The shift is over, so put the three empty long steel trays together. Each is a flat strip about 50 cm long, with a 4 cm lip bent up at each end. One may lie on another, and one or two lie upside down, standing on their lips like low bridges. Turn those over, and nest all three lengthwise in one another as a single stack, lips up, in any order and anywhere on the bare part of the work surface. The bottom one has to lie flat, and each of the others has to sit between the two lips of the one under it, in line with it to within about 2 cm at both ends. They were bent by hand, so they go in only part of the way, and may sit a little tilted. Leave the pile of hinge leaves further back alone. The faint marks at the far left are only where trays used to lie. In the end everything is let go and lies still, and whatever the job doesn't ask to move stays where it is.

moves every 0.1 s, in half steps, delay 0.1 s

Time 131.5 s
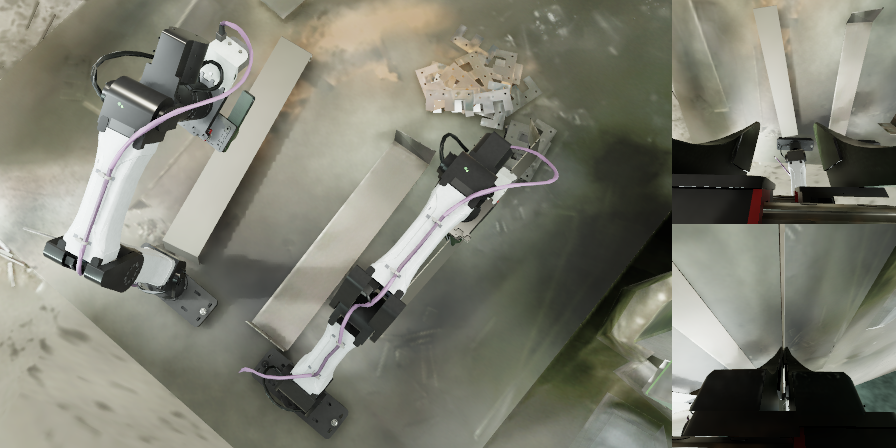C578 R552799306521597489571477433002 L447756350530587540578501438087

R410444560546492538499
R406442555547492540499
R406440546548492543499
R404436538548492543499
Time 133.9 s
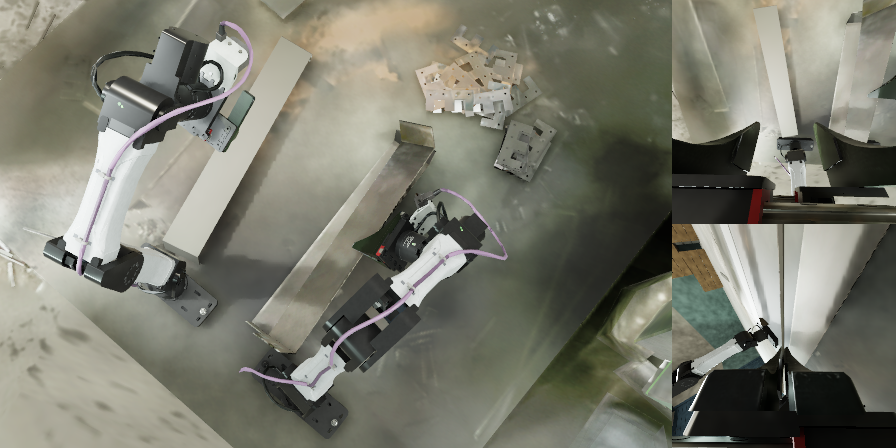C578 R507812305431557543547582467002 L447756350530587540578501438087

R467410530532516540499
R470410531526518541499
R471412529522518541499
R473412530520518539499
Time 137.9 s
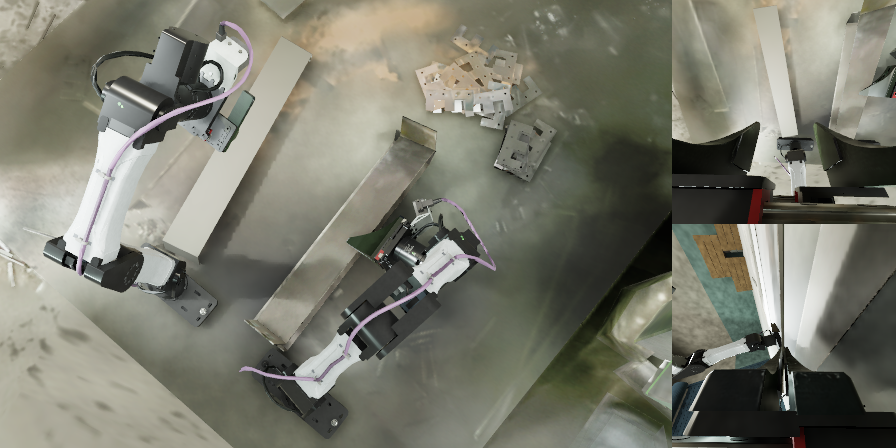C578 R505818309425535556529594481002 L447756350530587540578501438087

R490540491495500505499
R488538490494498507499
R489536489492498506499
R489534489492498506499
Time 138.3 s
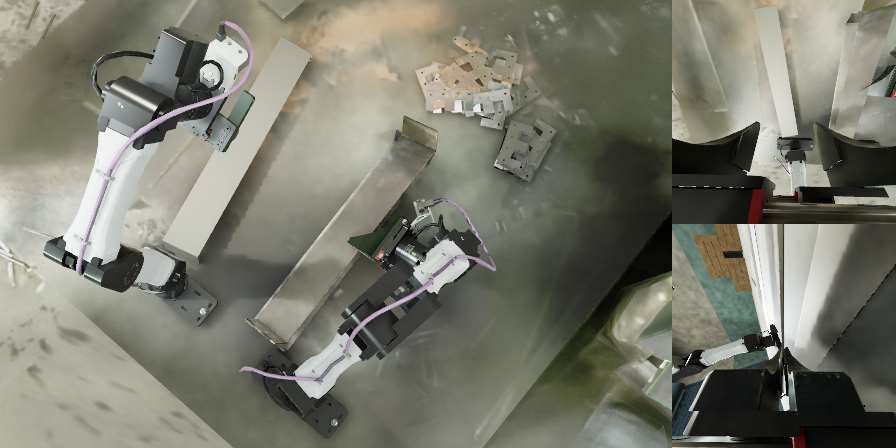C578 R505819309425535557530594482002 L447756350530587540578501438087

R489532489494498507499
R489532489495498505499
R488528490495498505499
R492518492
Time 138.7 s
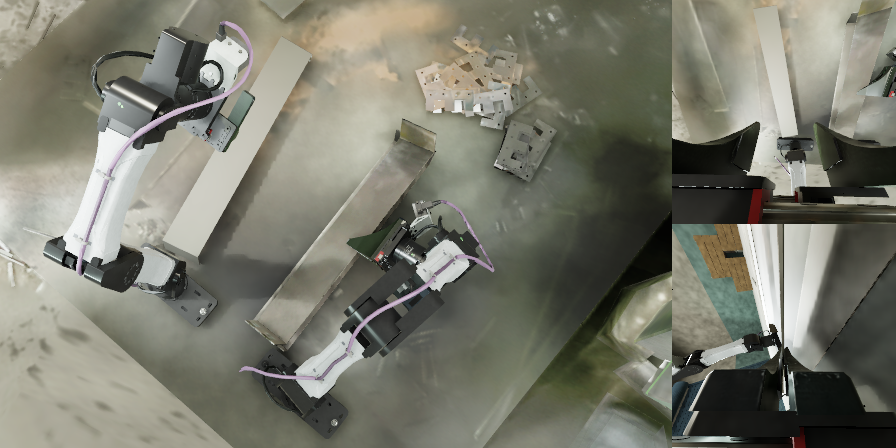C578 R504821309425534556528594480002 L447756350530587540578501438087

R497508497
R499504498
R499506498
R499510498
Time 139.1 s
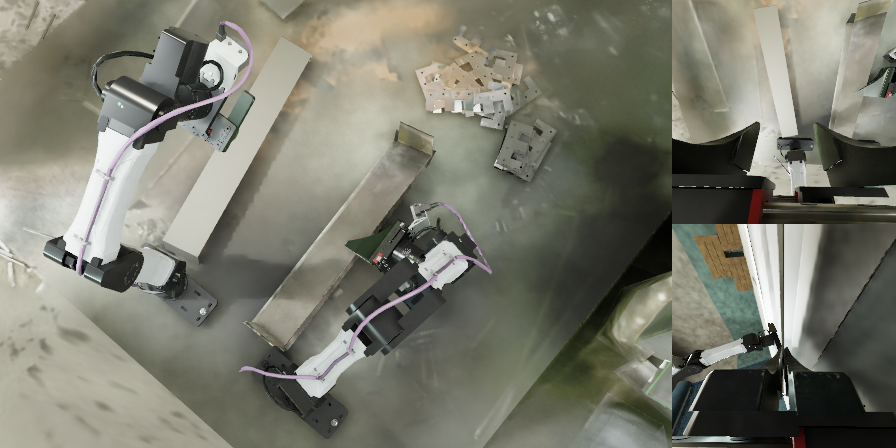C578 R504822308424534556527594480002 L447756350530587540578501438087

R497516497
R497520497
R497518497
R499516498
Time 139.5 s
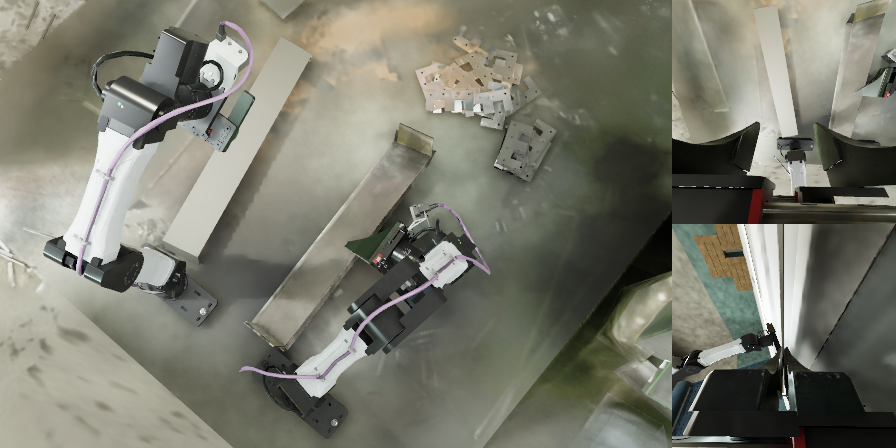C578 R504824308424534556527594480002 L447756350530587540578501438087

R498516499
R498516499499500498514
R498514499499500498511
R499514498499498498508
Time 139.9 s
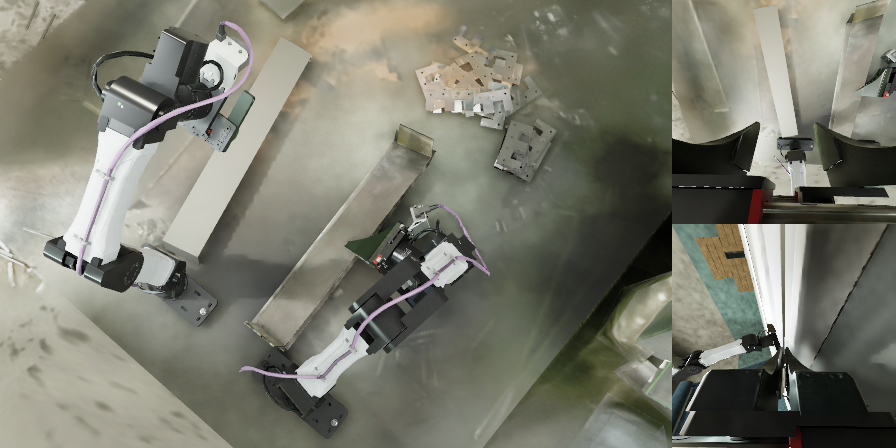C578 R504824308424532557525595480008 L447756350530587540578501438087

R501516496497496495500
R501516496497496495500
R501516496497496495500
R501516496497496495500
R501514496497496495500
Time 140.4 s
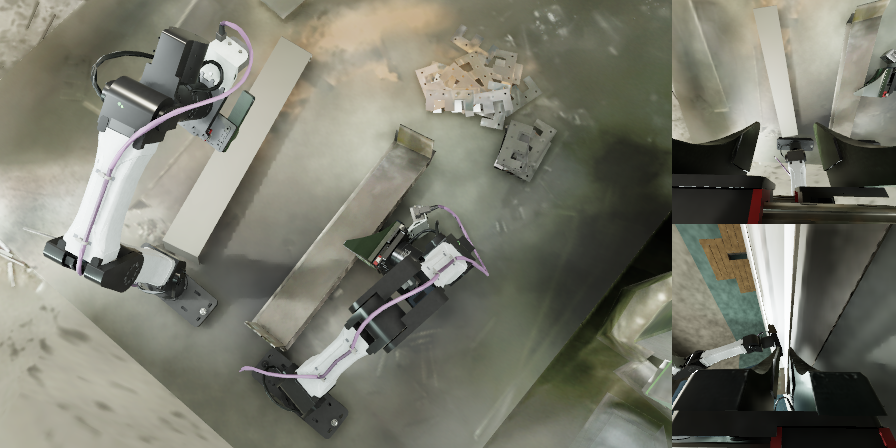C578 R503825309424531557525595480013 L447756350530587540578501438087

R501512496497496495500
R501510496497498495500
R501510496497498495500
R501508496497498495500
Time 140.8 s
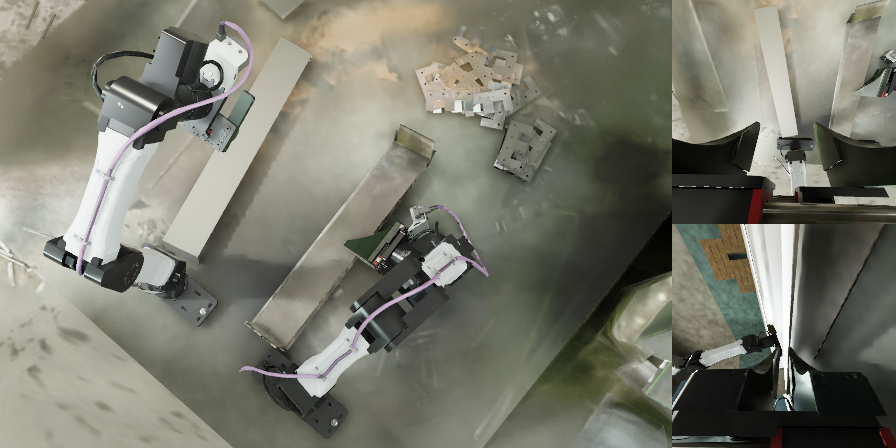C578 R503825309424532557525595480013 L447756350530587540578501438087

R501508496497498495500
R501506496
R501504496
hold
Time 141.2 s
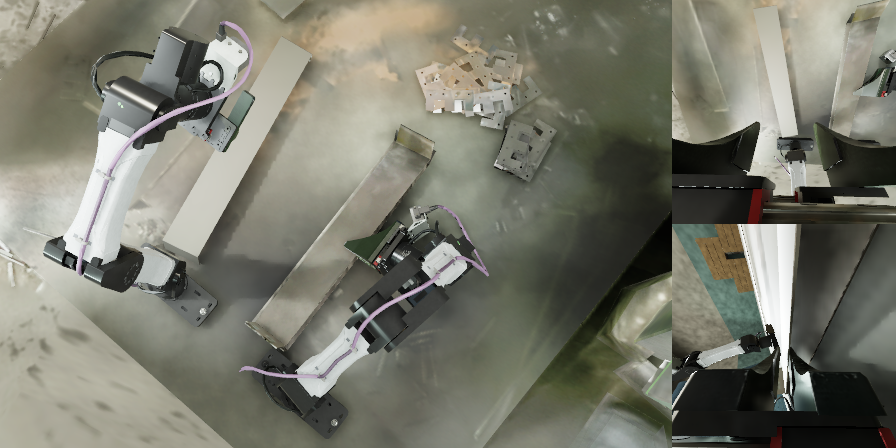C578 R504826308424533557526594480013 L447756350530587540578501438087

hold
hold
hold
R498496499
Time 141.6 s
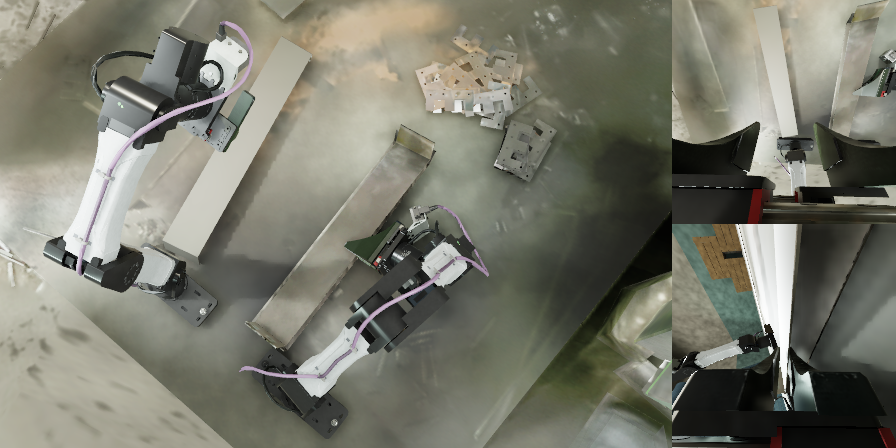C578 R504827308425534556527594479013 L447756350530587540578501438087

R498496499
R503494497 L501506502499500502464
R508492492499504502500 L503512505499498502464
R519488485499510502500 L506528514498496508480
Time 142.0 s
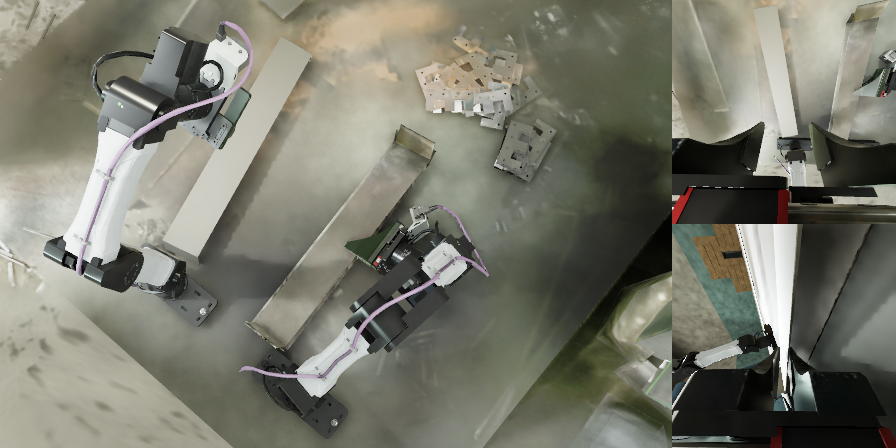C578 R504827308425534556527594480013 L447756350530587540578501438062

R532484476499516502500 L511544522499494510500
R544472469502522499500 L515554527498492514500
R548460468506524493500 L517558534500490515500
R550440470509522484500 L517560536502488515500
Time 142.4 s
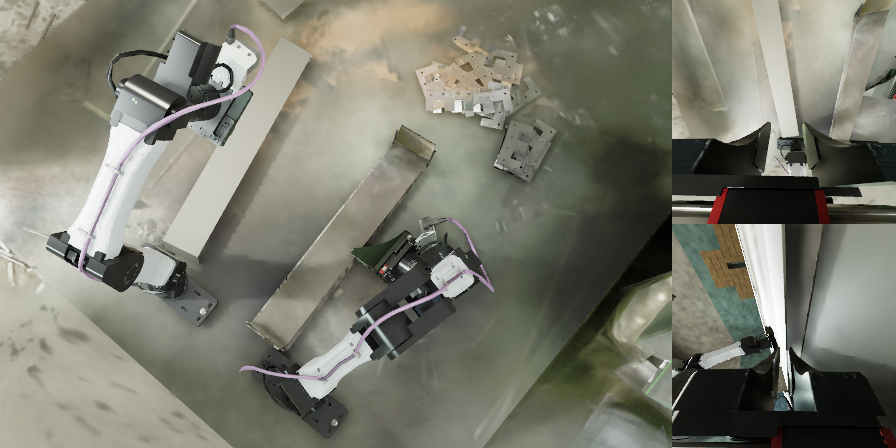C578 R507827305428534560525594476013 L448761350526589538578503438051

R553426473508520477500 L515562535504486516500
R549428482500508469500 L516564533505486518500
R542438485491500464500 L516564533507486519500
R536446489480492459500 L515566529507486519500
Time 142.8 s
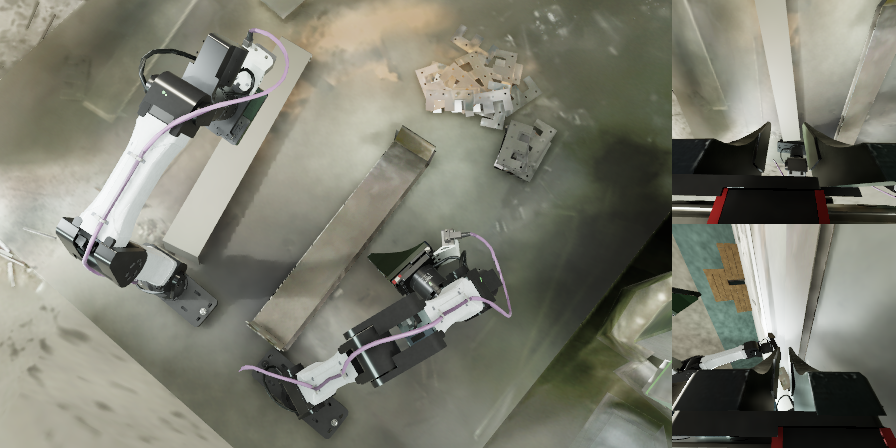C578 R516816300440539570532592477013 L451772354517591538580510441051

R541446493476488454500 L511568528507486519500
R541444493472488451500 L510564524510486517500
R538444490470490450500 L508564523510488517500
R535438485468494450500 L509564519512488518500
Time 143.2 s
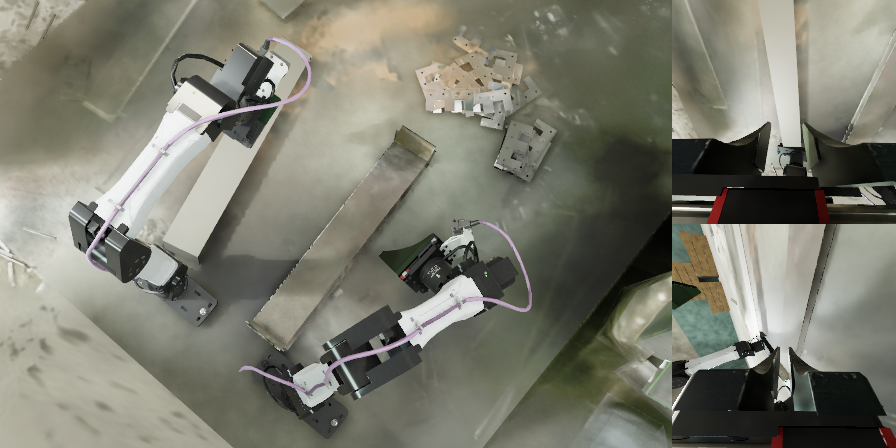C578 R521808300446554565549583472013 L453781356508592539581517444051

R538432482469496448500 L508566517511488520500
R539424480472500444500 L506570514513488520500
R538418475472502442500 L503570511513488520500
R529442479479504457500 L499548512512488516500
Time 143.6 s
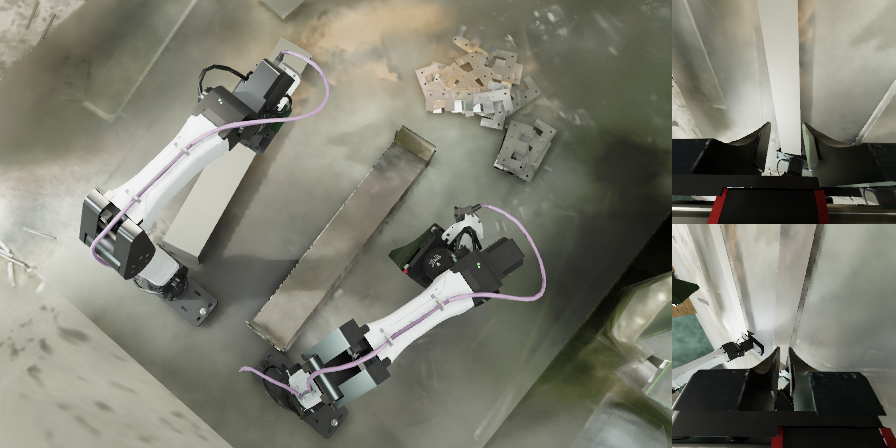C578 R525795298461574555568563463013 L455793357498591542581526447051

R531440478481506457500 L497544510513488514500
R532436476481508455500 L498546508515490514500
R532442482485506458500 L495544503510492515500
R531426480488508453500 L494548500512492518500
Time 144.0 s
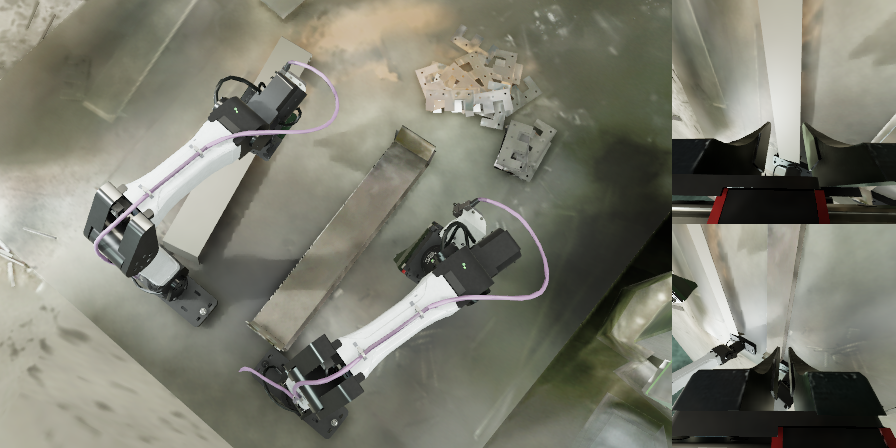C578 R527786295475584548577547456013 L456800357492589545580533450051

R530418473489512451500 L491550502514490518500
R529428477490512454500 L490546499512492516500
R528420473493514452500 L488548497514492516500
R527420470493514452500 L488544497514492516500
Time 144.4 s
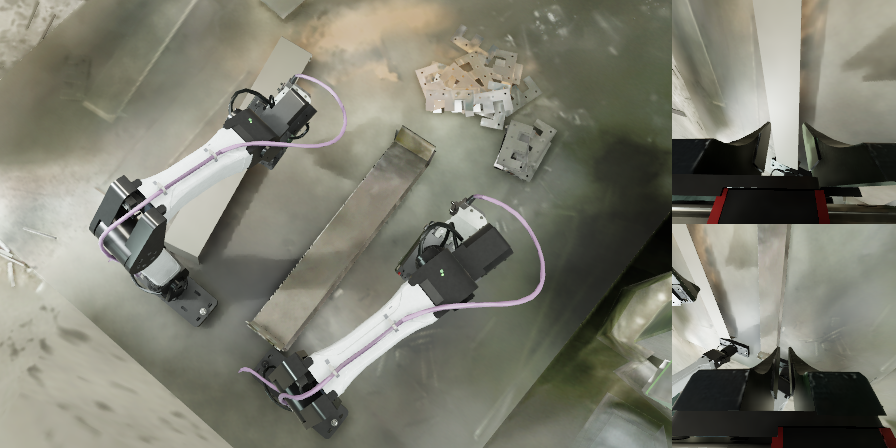C578 R528777292490589545581534452013 L455807356486587547579539452051

R530428475493514457500 L488538497514494516500
R527432477495514457500 L488534499513494514500
R527440478496512462500 L486528498513494514500
R526444480498512464500 L484526498513494514500
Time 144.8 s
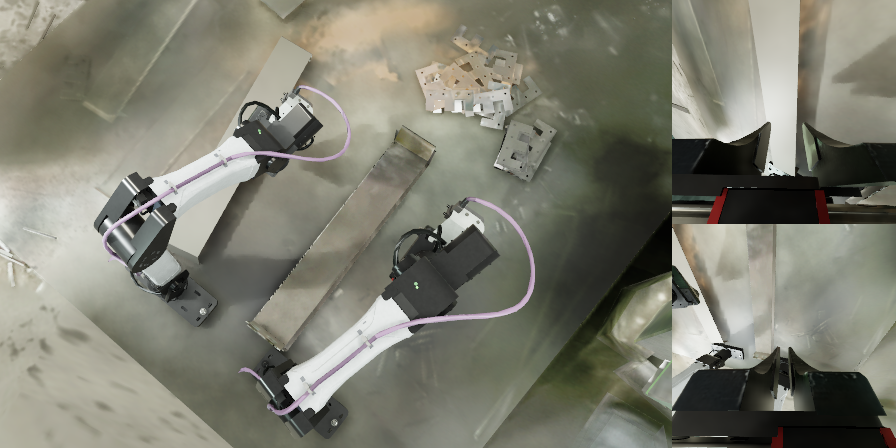C578 R528767287506591542582519446013 L455813355481584551577545456051

R529446485499510466500 L487524496511494513500
R528450489501510467500 L485522496509494513500
R527456493502508469500 L486518498507496510500
R526458495502508471500 L484516498507496510500
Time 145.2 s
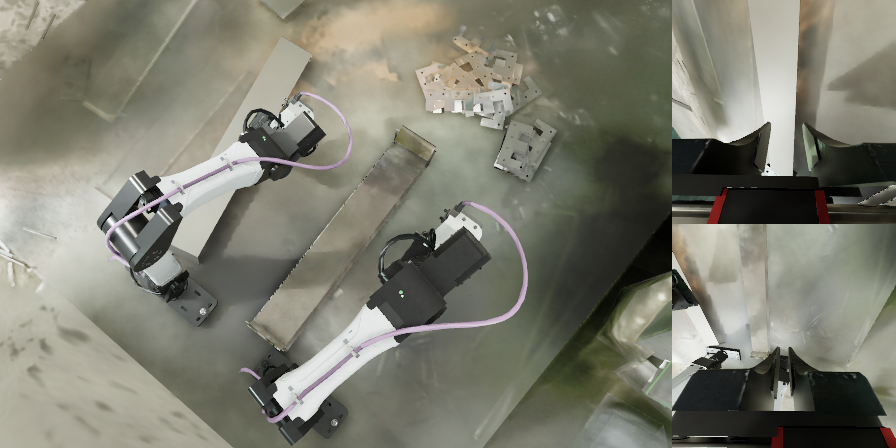C578 R527763284513591539581513443013 L455815354478581554577548458051

R528456495504508472500 L485514496507496510500
R528456495504508470500 L485514496507496512500
R528456495504506470500 L485514496505498512500
R527460499506506472500 L485512496505498512500
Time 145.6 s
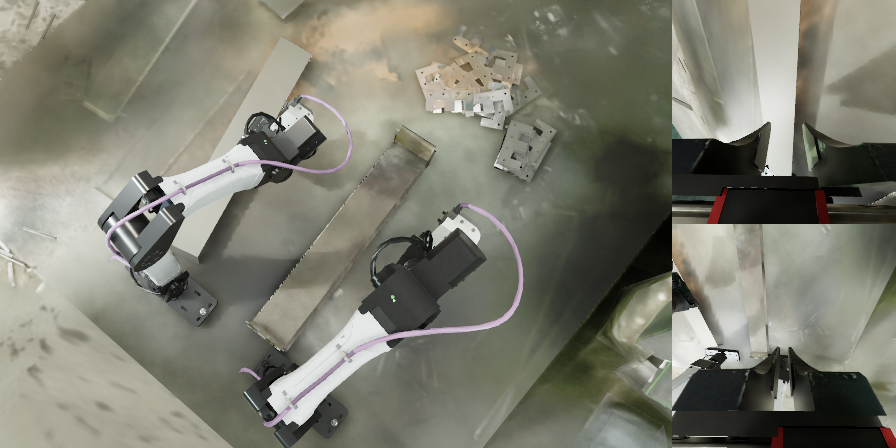C578 R527761283517591538580510441013 L454817354477580555577550459051

R529464502505504474500 L485510496503498511500
R528470504505504476500 L487508496504498509500
R529470506504504478500 L487508496504496509500
R529470506506502479500 L487508496504498509500
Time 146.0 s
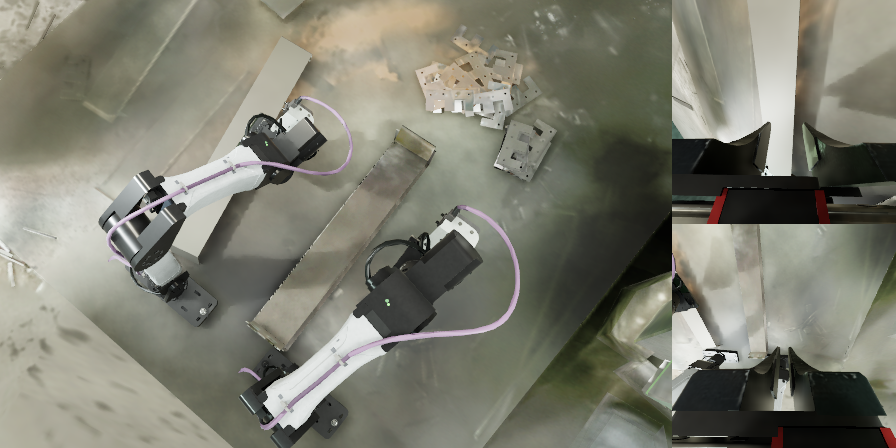C578 R527760282519591538580508441013 L454818354477579556576551460051

R529470508506502479500 L487506496502498509500
R525478507505502481500 L490502497500498506500
R523484508504502485500 L494500500
R518488509505500489500
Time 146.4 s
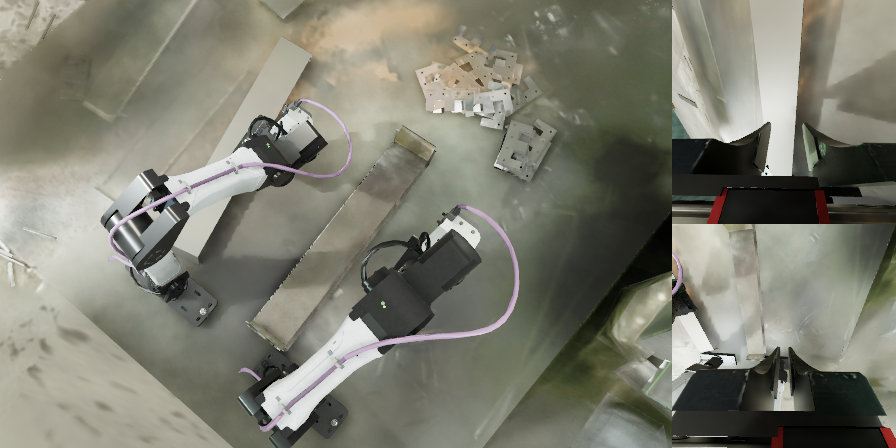C578 R528758282524589538580504440013 L453819353474578557575554461051

R512492508504500493500
R507494506
R503498503
hold
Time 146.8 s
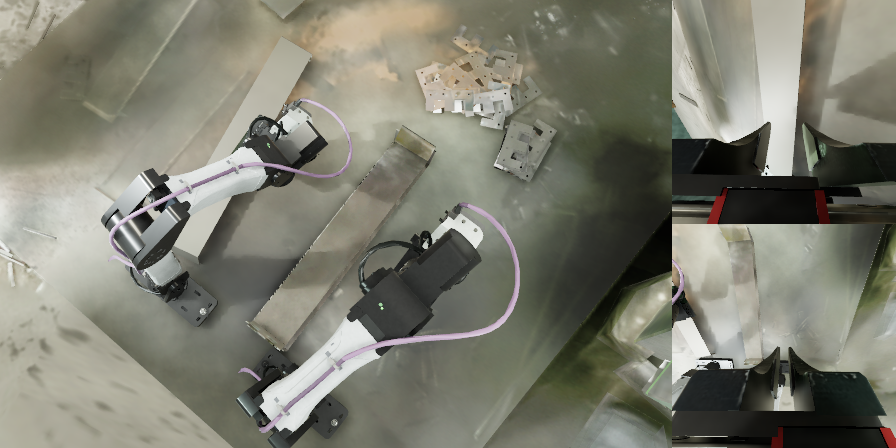C578 R530756282528587539580501439013 L453819354473578557575554462051

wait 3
L499504504501500502500
L495508509
L490518520504500507500
L489524526506500510500
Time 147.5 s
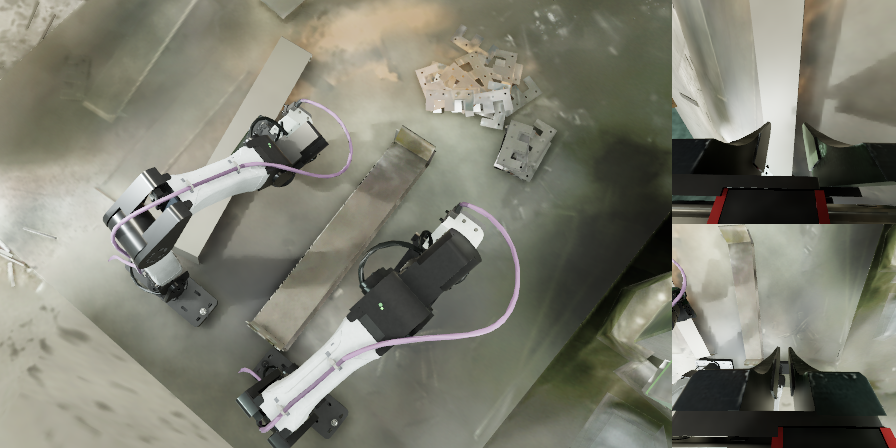C578 R530756283529587540580501439013 L452819354472578557574555461051

L489522526507502510500
L486520527506502508500
L484514527506502508500
L485514525506502508500
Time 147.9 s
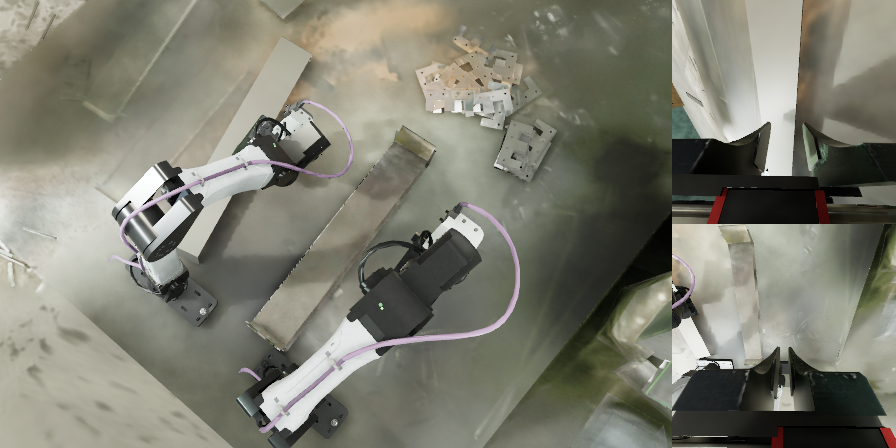C578 R530756283529587540580501439013 L452823356469575558572559462051

L486516521506502508500
L487512517504502507500
L487512517505502505500
L486512519505502505500
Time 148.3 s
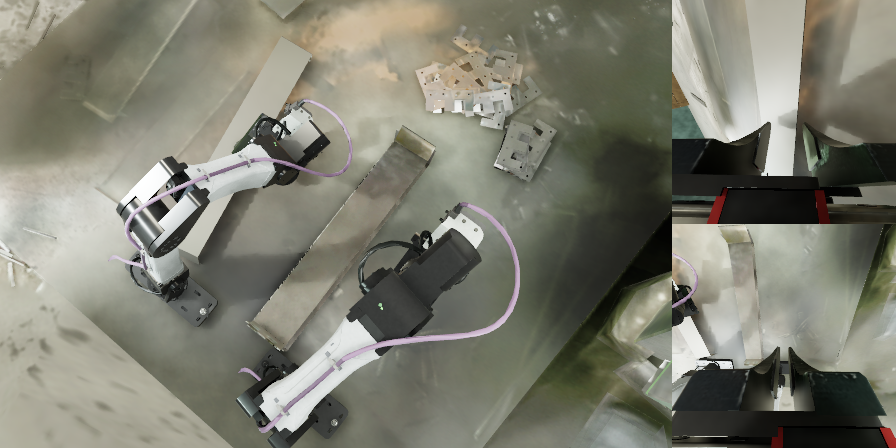C578 R530756283529587540580501439013 L451825358467573559570561463051

L484512518504502507500
L487508515502502507500
L489504511
L492502508
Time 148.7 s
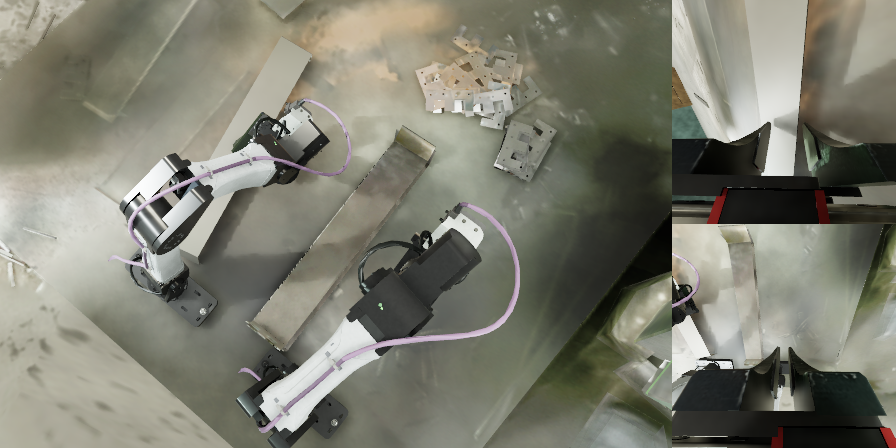C578 R530756283529587540580501439013 L450826359466572560569563464051

L492502508
L490502507
L490502507
L492502506
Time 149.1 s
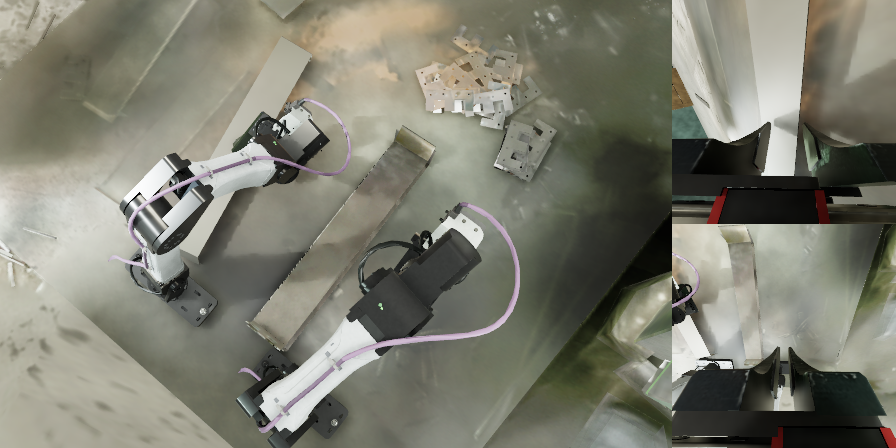C578 R530756283529587540580501439013 L450826360466572561569563464051

L495502503
hold
hold
hold
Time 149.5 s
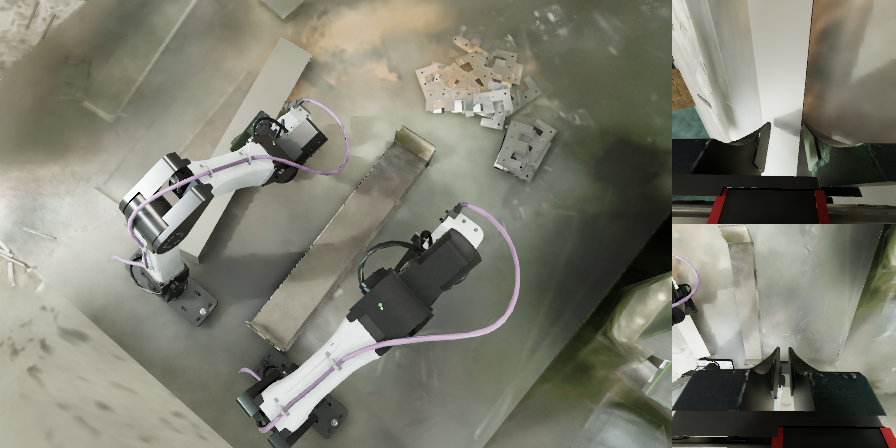C578 R530756283529587540580501439013 L449826360465571561568564464051

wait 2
L498496499500498500491
L496494501500498500491
L493486502500498500483
L491480504500500500488
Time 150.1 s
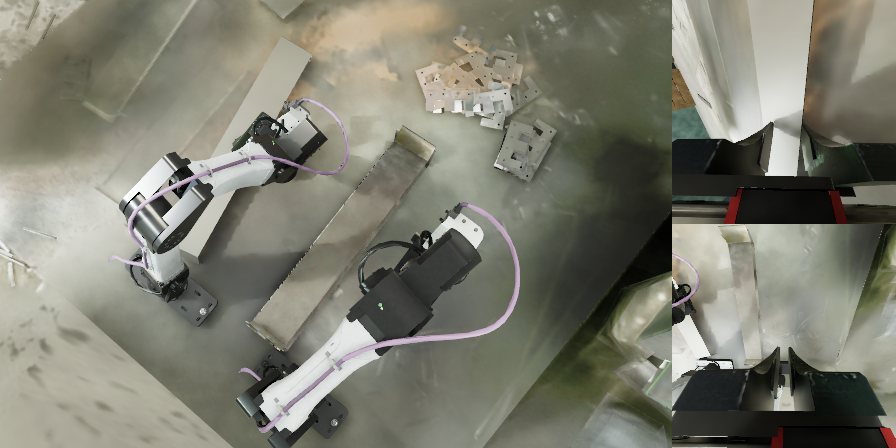C578 R530756283529587540580501439013 L449826361465571561568564464043

L488472505501500498484
L485466508501498496486
L480462511502498494482
L478466511500498494487
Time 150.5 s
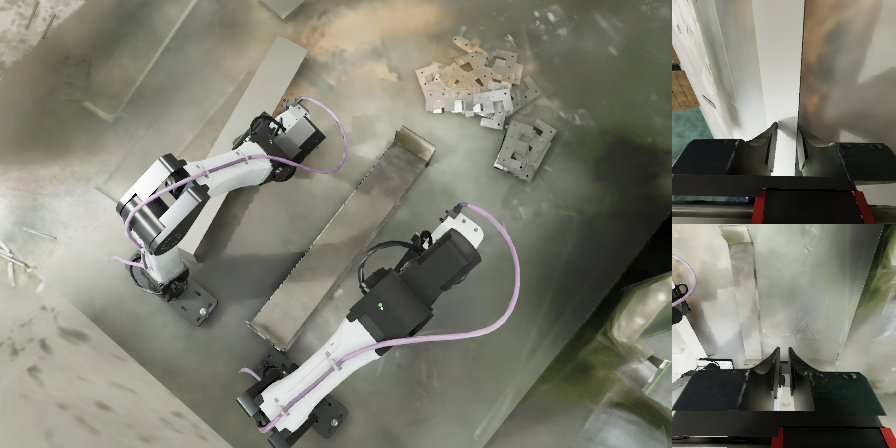C578 R530756283529587540580501439013 L448824362465570562566566464027

L474466511499498496485
L472470511497498495489
L472474511497498495490
L473478509498498493493
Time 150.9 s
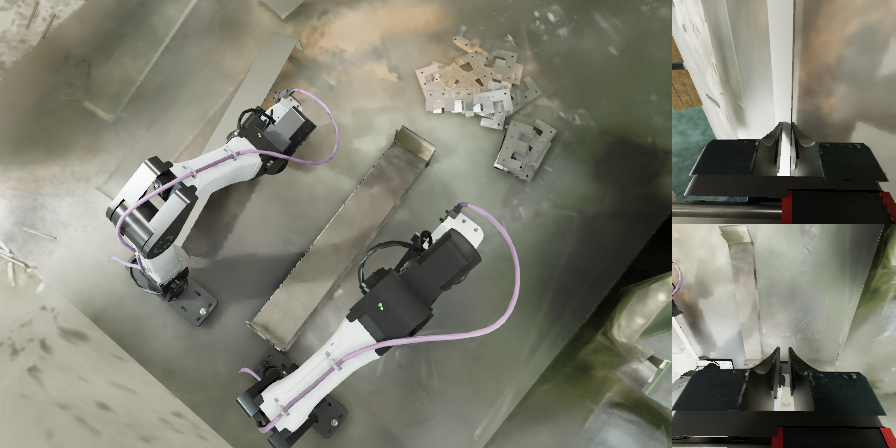C578 R530756283529587540580501439013 L444820364464569562566566464014

L480484505498500493490
L487488503496502491493
L499492498497502489500
L504494495496504491500
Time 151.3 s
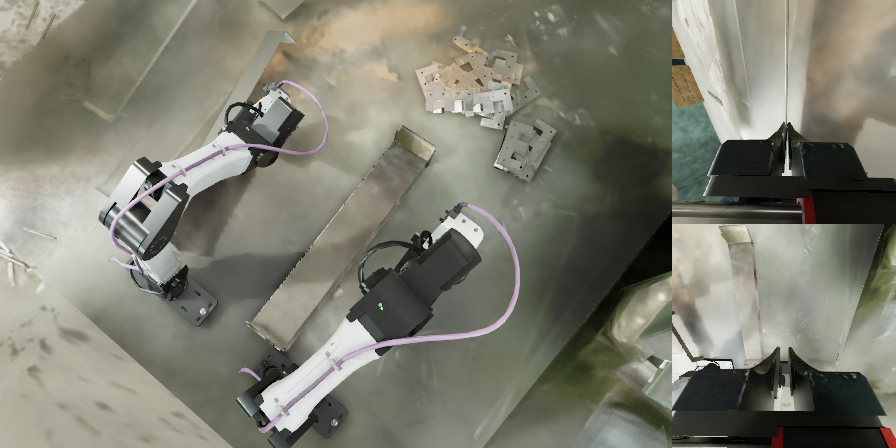C578 R530756283529587540580501439013 L439818366461569561566567466002

L504494493496504491500
L504494493496504491498
L504488493496504491498
L506482493498504493498
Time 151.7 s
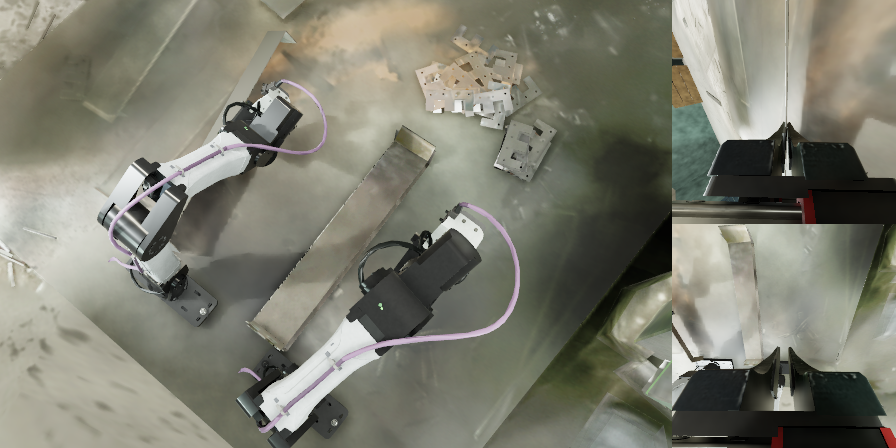C578 R530756283529587540580501439013 L439818366462569561566567466002

L511470497496504491498
L516458500495504488498
L534442514490506476498
L549426524485506465498
